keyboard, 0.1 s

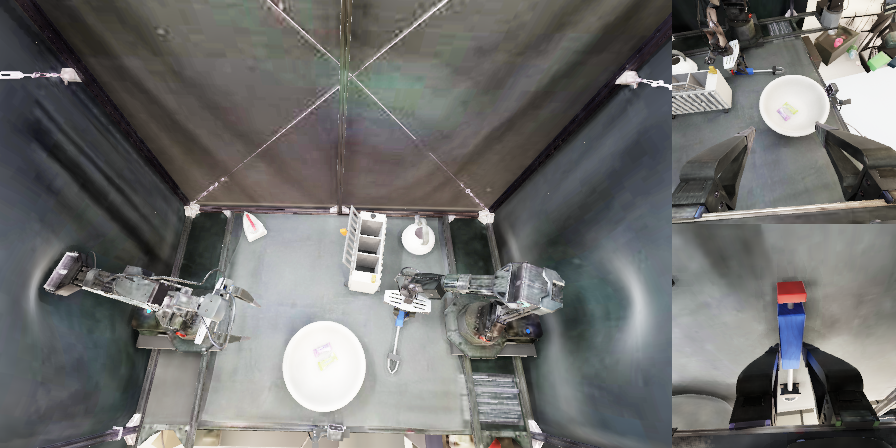R 237 1116 189, -6 97 -26, 97 -1 -25, 22. L -196 795 122, 80 57 -18, -22 1 -98, 69. Camera 1135, 1 90 44, 100 -1 0

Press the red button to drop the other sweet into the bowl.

R> x22
